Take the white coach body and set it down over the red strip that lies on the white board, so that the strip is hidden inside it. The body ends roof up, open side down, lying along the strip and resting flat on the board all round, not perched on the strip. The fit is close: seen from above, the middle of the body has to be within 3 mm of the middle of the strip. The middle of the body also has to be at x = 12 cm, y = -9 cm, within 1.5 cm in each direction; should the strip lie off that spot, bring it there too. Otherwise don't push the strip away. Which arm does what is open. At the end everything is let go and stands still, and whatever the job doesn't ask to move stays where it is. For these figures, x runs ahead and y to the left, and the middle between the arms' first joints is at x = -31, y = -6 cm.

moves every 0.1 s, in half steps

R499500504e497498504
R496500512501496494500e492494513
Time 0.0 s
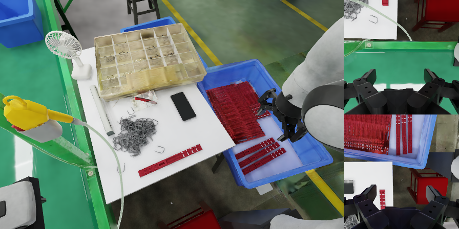C560 R573623309501600498540498408085e619536202 L427620246500600502545502411085e478537138

R492500527504490488500e481486527
R485502544505482481500e468476548
R473506565506472475500e452468573
R460514583507464469500e437460599
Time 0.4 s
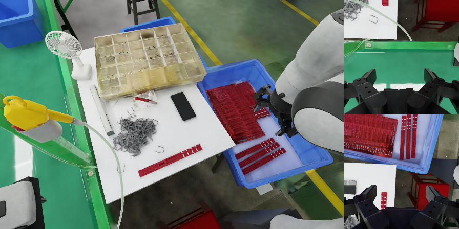C560 R571622313508600503547499412085e617535206 L427620246500600502545502411085e478537138

R441522600506456464500e423458623
R421532611504448462500e412462644
R396544619502440462500e403468663
R371560621500432464500e396482678
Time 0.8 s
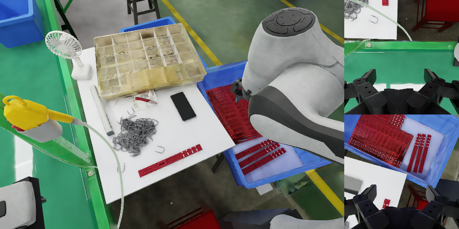C560 R562624325522597512564495423085e609530218 L427620246500600502545502411085e478537138

R345576619499428467500e393496689
R318594610496422473500e393514698
R294610598493418479500e392534703
R270624580490416486500e394556704
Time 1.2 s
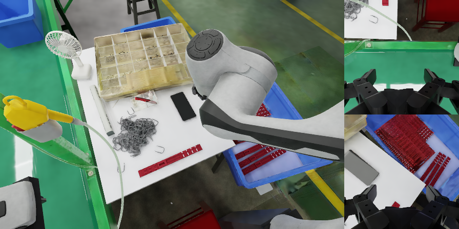C560 R534635339528592526589484457085e594531244 L427620246500600502545502411085e478537138

R329598555491440492500e421550653
R319604542490442498500e429566653
R305606531489438504500e433582653
R270614518488428512500e430602661
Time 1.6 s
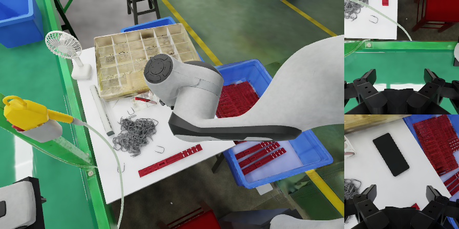C560 R507649343520593531598482489085e583538263 L427620246500600502545502411085e478537138

R320592510488448512500e447586627
R314596498485450518500e449602628
R309592493486450522500e451618626
R288590486485446530500e453638630
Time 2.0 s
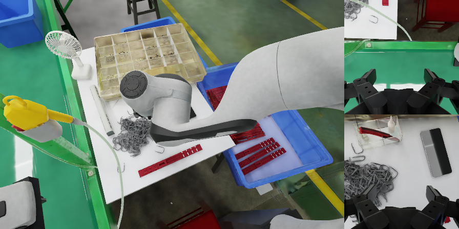C560 R479661340504595530598490517085e575551279 L427620246500600502545502411085e478537138

R283590477484448536500e453654626
R295582479482454538500e459664617
R315572490483462540500e467666604
R338560500483470540500e474664589
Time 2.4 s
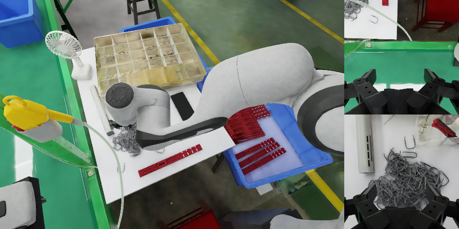C560 R451671334482595524592508539085e570568293 L427620246500600502545502411085e478537138

R361550510486478538500e480656574
R384544518486484536500e484646560
R403538521487488532500e488632547
R424532520490490527500e492614535
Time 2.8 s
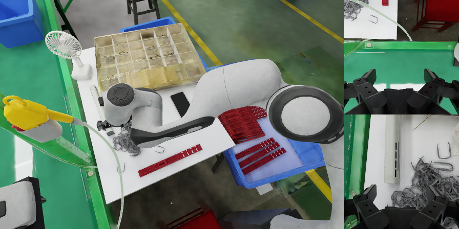C560 R437675335467593518586523545085e567583300 L427620246500600502545502411085e478537138

R442526519491492521500e494594525
R459520514494494515500e497572518
R472514510496496512500e498550512
R481510505497496508500
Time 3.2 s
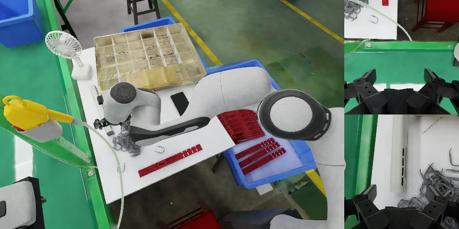C560 R431678337459590514584530546085e566593303 L427620246500600502545502411085e478537138

R488508502497496506500
R490506500
R492506501
R494506499
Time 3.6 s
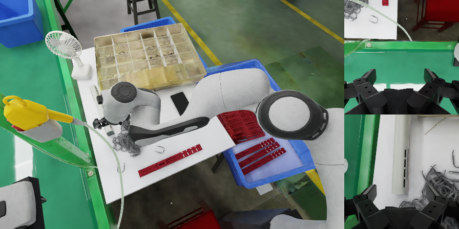C560 R430678337458590513583532546085e566594303 L427620246500600502545502411085e478537138

R496506499
R498504500
hold
hold
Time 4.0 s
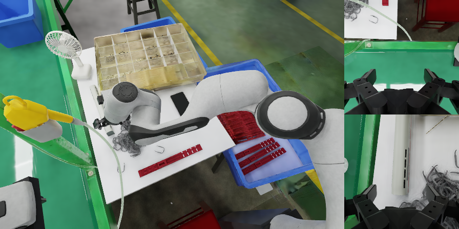C560 R430679337457589512582533547085e567596304 L427620246500600502545502411085e478537138

hold
hold
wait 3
R493512503502500498471
R485524506502498498471
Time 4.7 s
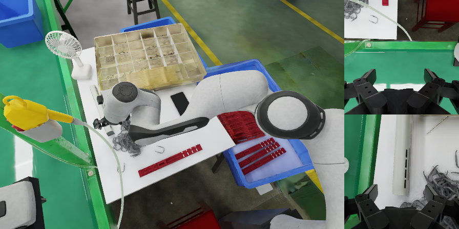C560 R429679337457589512582533547076e566597303 L427620246500600502545502411085e478537138

R478538509502498498475
R472548512500498498485
R470552511500498498495
R472550512
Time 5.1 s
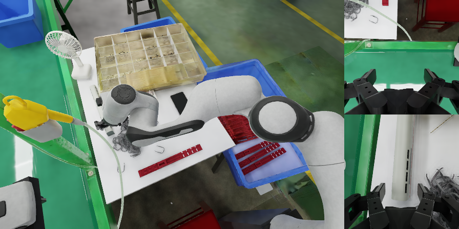C560 R427684338457589511581533548056e563601302 L427620246500600502545502411085e478537138

R474544512
R478538511
R482530509
R487528508
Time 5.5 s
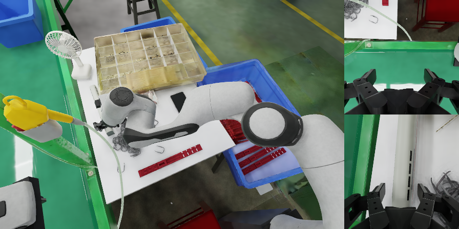C560 R424687339456589511581533549056e560605301 L427620246500600502545502411085e478537138

R492524509
R495522505
R497516506500502498460
R499514504500502498460
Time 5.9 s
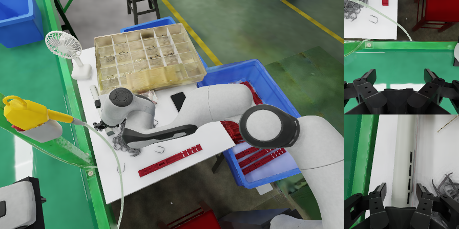C560 R423689339456589511581533549048e559607300 L427620246500600502545502411085e478537138

R499514504500502498460
R498514500500500498460
R498512498500500498464
R501514496500500498466
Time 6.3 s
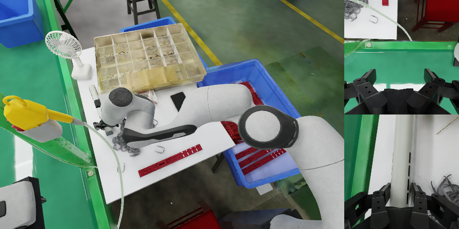C560 R423689340456589512581533549035e559607300 L427620246500600502545502411085e478537138

R503514496500500498466
R503514496498500498466
R505514497
R505514497
R505514497
R505514497
R505506495
R503498494498496498490
R505480495498494498490
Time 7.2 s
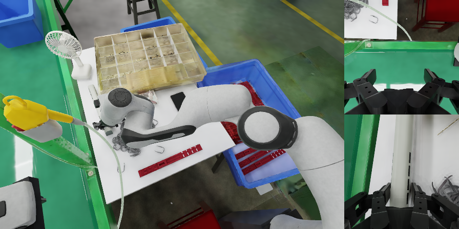C560 R422689340456589513581533549035e558607300 L427620246500600502545502411085e478537138

R505464495498490498490
R509436493498488498490
R515410494498486498490
R523388494498488500490
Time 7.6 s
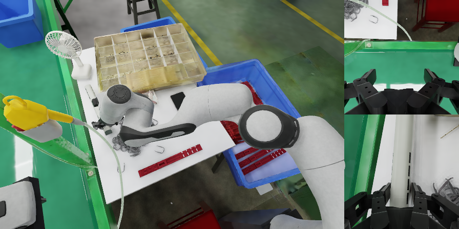C560 R422684340456589510578533553035e559606300 L427620246500600502545502411085e478537138

R534378491498488498490
R534404487498490498490
R531432483499492496490
R525460482499494496490
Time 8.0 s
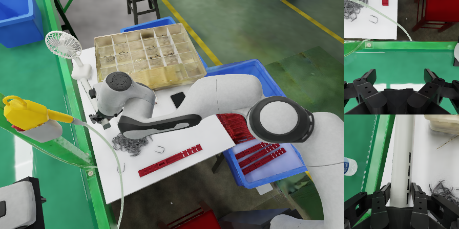C560 R424674341455589509577533555035e563600302 L427620246500600502545502411085e478537138

R522474479
R517476481
R517474484
R516474488
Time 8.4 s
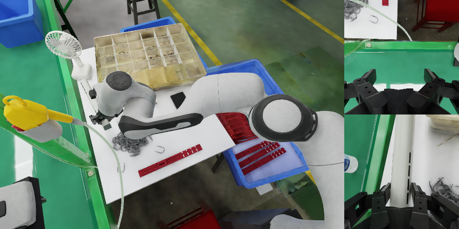C560 R425673340456589508576533556035e564599302 L427620246500600502545502411085e478537138

R514480490
R508490491
R503498492
R499504496
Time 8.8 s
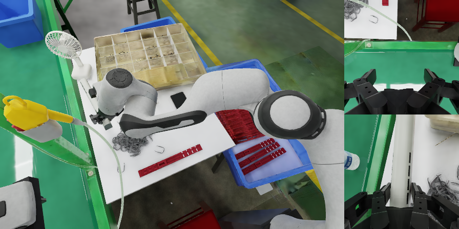C560 R426670338457590507576532557035e566596303 L427620246500600502545502411085e478537138

R496506499
R495504503
R497504506
R497504506
R495504505
R495504503
R495504503
R495504503
R524498504500492502490
R554490505502482502490
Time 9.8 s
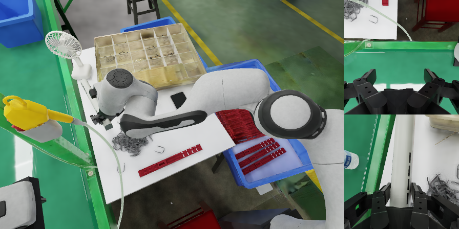C560 R428671339457590507575531558035e567596303 L427620246500600502545502411085e478537138

R561488502502478502490
R580482497502470502490
R589476490502466502490
R598472483504462503490
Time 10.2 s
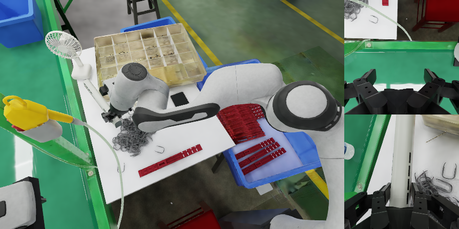C560 R438670341456590502568532566035e576595308 L427620246500600502545502411085e478537138

R580474481504468501490
R586476479504468501490
R590480480504464499490
R601482480504460499490
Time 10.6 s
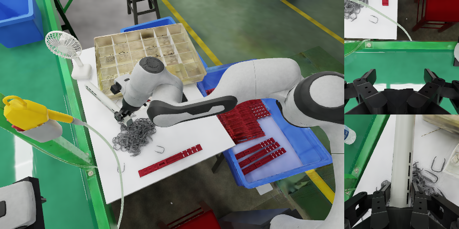C560 R449668342455589497558532575035e588593311 L427620246500600502545502411085e478537138

R586484481504468499490
R590486484504468499490
R594488483505466497490
R602490482505462497490
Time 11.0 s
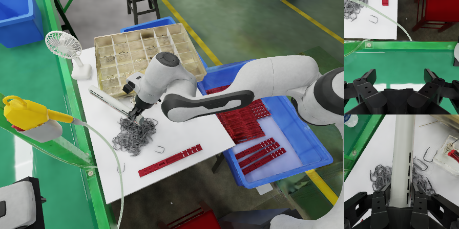C560 R459668342456590493548531582035e598592312 L427620246500600502545502411085e478537138

R584490483504468499490
R587490486504468499490
R590492484504466499490
R598494483504462499490
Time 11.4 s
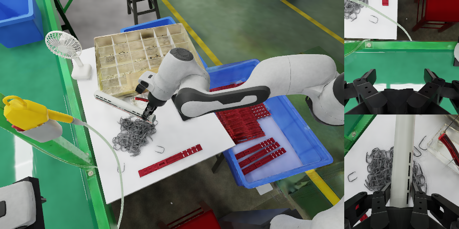C560 R473668343459590488535528590035e609591312 L427620246500600502545502411085e478537138

R579492484502468500490
R583492485502468500490
R586492483502464502490
R594494483502460502490
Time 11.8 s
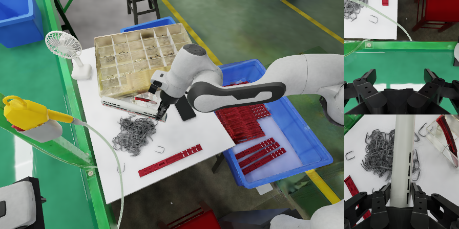C560 R484668344462591484524526594035e618591311 L427620246500600502545502411085e478537138

R574494482502468502490
R578494484499468504490 L506510501500500500477
R580494482499466504490 L514520502500500500477
R588494484499462504490 L520528503500500500481
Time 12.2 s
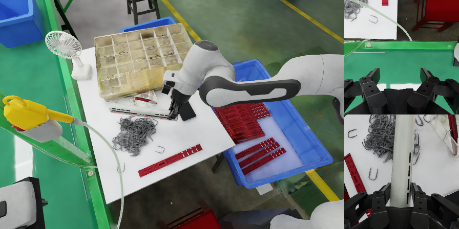C560 R498668344466592480508524597035e627591309 L427621246500600502545502411068e478537138

R571492485499470504490 L520530503500500500490
R575492486499468504490 L528540504
R578494484499466504490 L535548508
R588494484501462504490 L543556509500500498500
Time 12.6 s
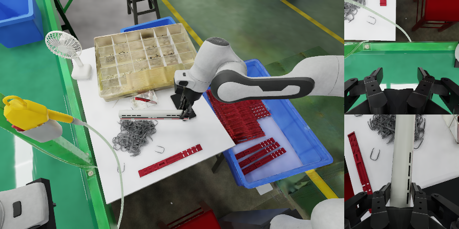C560 R510668345470592476494524597035e635591307 L430625246500600502544502410062e478537138

R569494485499470506490 L537548508
R575494486499470506490 L538552506
R579494484499466504490 L539554508
R587494486501462504490 L543560509
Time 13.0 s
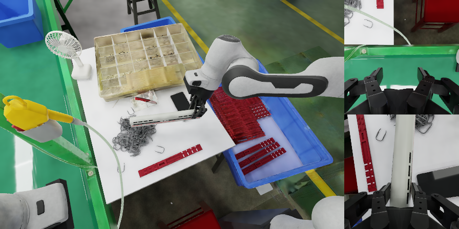C560 R523668346474593472480523595035e641591304 L434631247500600501543501410062e478537139

R569492485501470504490 L538552506
R571496487501470504490 L539554506
R577502486499468504490 L539554506500500500500
R587506488499464504490 L545560507
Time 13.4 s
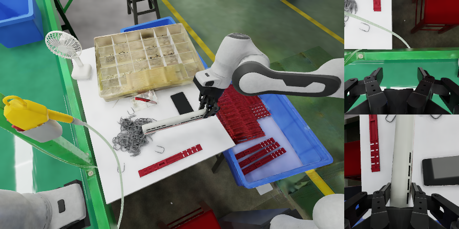C560 R534669347479593470467522592035e647591301 L439638248500600501542501409062e477536140

R569506487499470504490 L538550506
R567516488499480506490 L539554506
R567528488499486506490 L541558507
R573540489499490504490 L546564505
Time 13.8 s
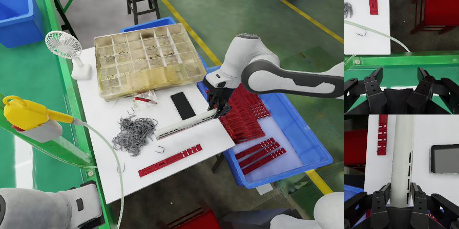C560 R545671347481593467459522588035e652592297 L443645249499600501542502409062e476535143

R568558493501494504490 L554576507498498498500
R560570493502494502490 L560584506
R537558494503494505490 L550570506
R517554495503496505490 L550570506498500498500
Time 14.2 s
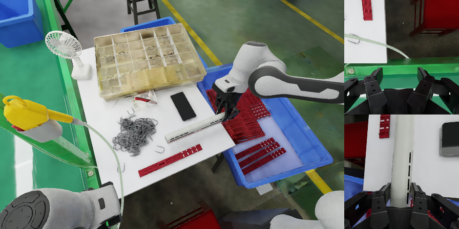C560 R555679347482592466458524587035e657595294 L450654250499600501541501409062e474533149

R505546497505496505490 L546566505
R502540498505496505490 L544562505
R500534498505496505490 L542558503
R498530500505496505490 L536552502
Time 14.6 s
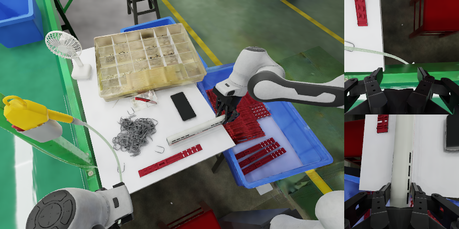C560 R556684347481592465457524587035e658598294 L455662251499600501540501408062e472531155

R496524499505496505490 L532544503
R494522501506498503490 L528538502
R494518501506498503490 L522530500
R494516501506498503490 L520526499
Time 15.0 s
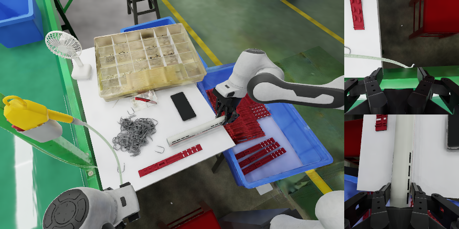C560 R556686346481592465457524587035e658598294 L458666251500600500540500408062e471530160

R494516501506496503490 L520524499500498498500
R494518501506496503490 L520524499
R494518501506496503490 L523526498
R494518501506498503490e500502500 L521526497
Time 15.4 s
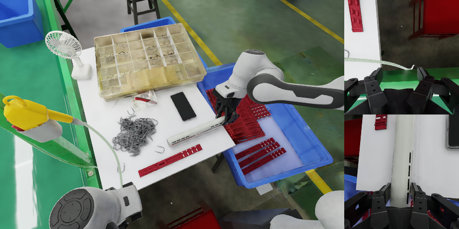C560 R556687346481592465457524587035e658599294 L459668252500600500540500408062e470530163

R492516501506498503490e500500500 L517522497
R494512501506496503490 L513516496
R496510499506496503490 L511512496
R496508499506496501490 L511510498
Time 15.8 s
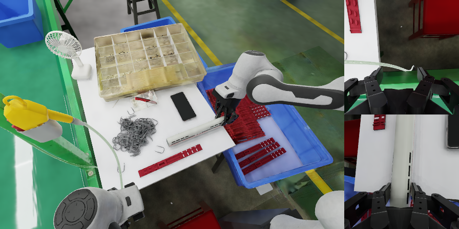C560 R556688347480592466457523587035e658599294 L460669251500600500540500408062e470529165

R496508499506496501490 L509508497
R498508500504496501490 L507506497
R500506500 L504502499
L500500498
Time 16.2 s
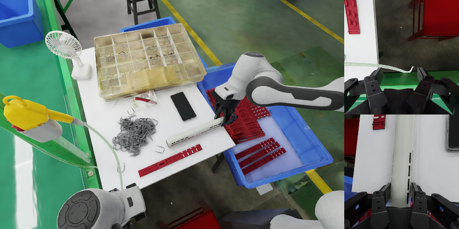C560 R555689346480592467456522587035e658599294 L461670251500600500541500409062e470529165

L500500500
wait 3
L499496504e502500500
L500490512e507500497
L502478525504500503500e515502494
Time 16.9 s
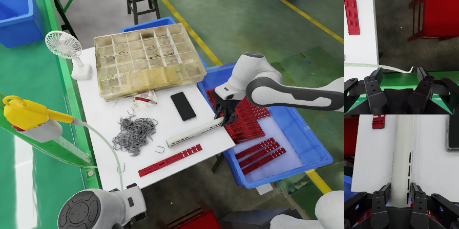C560 R555689347480592467456522587034e658599294 L462670251501600501541500409062e470529165

L501464543508498503500e524502492
L500448561511496506500e534504487
L502432573513496506500e545506483
L507422582515494506500e554510480
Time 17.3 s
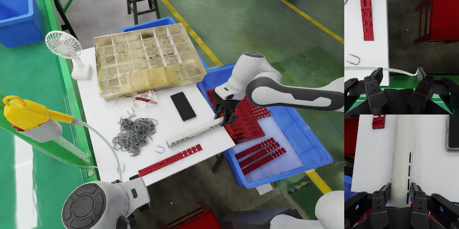C560 R555689347480592467456522587034e658599294 L464665260499600507542507410062e475530165

L513416583515496506500e564512480
L521412582513496508500e574516482
L531414582511498508500e581520487
L540418579509498508500e588524494
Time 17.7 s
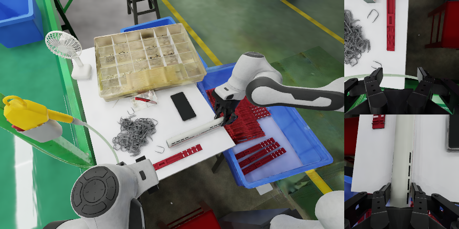C560 R555689347480592467456522587034e658599294 L469654273495599517544517412062e484532164

L550428577507500507500e593530501
L559442572505502509500e598534510
L568460568501504508500e600540520
L575482561497504508500e601544528
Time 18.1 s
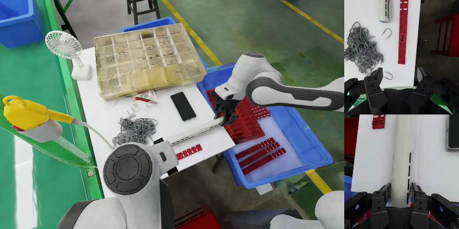C560 R555689347480592467456521587034e658599294 L480647284493597522545522413062e496536165

L579502553493506505500e597548538
L582524546489506504500e594552548
L583544540485508504500e589554553
L582560531482508501500e582556560
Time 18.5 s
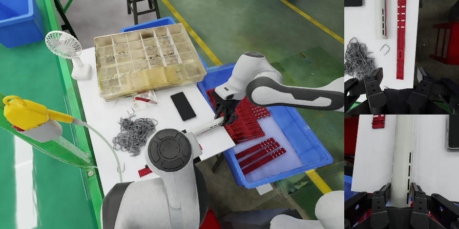C560 R555689347480592467456521587034e658599294 L493651289493598520544521412062e507541170

L579574525480508499500e575558563
L576582518478506496500e567558563
L569584511478506496500e559556564
L562584508478506496500e551552561
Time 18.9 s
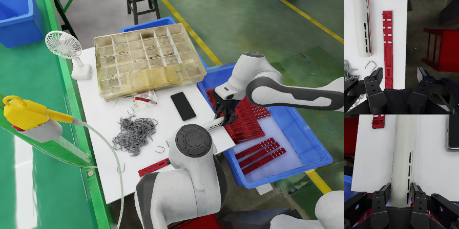C560 R556689347480592467456521587034e658599294 L508665291497599510543511410062e516548179

L554578505481506495500e542548555
L544566503483506495500e534544550
L534552503485504495500e528536543
L521534507486504498500e521528534
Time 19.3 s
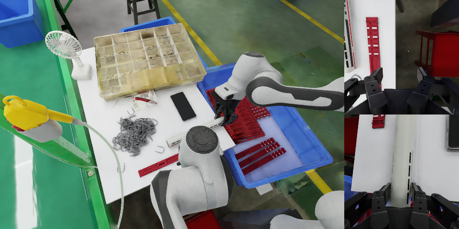C560 R556689347480592467456521587034e658599294 L516675289500600504542503410062e519553185

L509518509490504498500e514522525
L502508512494504499500
L498502510494504499500
L497500508494506499500
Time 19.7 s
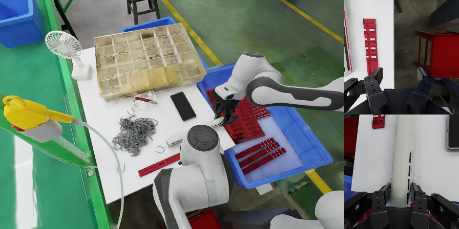C560 R555689347480592467456521587034e658599294 L517676289500600502543502410062e520554186

L497502508494506499500
L497502508496506499500
L496500510
L497502506
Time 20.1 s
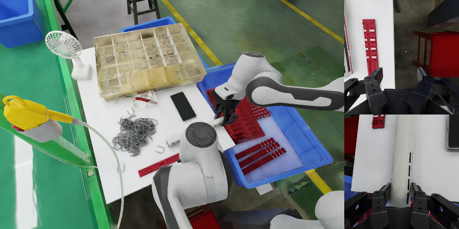C560 R555689347480592467456521587034e658599294 L516676290501600501541500409062e520554187

hold
hold
hold
hold
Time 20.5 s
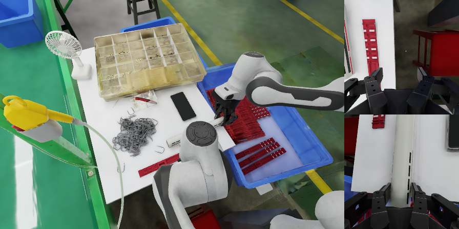C560 R555689347480592467456521587034e658599294 L516677291500600500540500408062e521555188

hold
hold
hold
R500500498500500500532
R500500498500500500532
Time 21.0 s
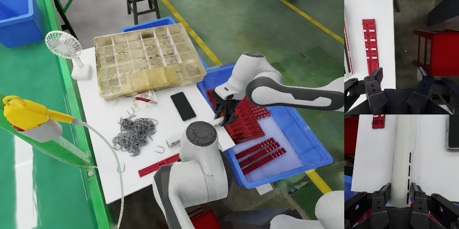C560 R555689347480592467456521587034e658599294 L516677291500600500540500408062e521555188

R500500498500500500532
R500500498500500500524
R500500498500500500514
R500500498500500500505
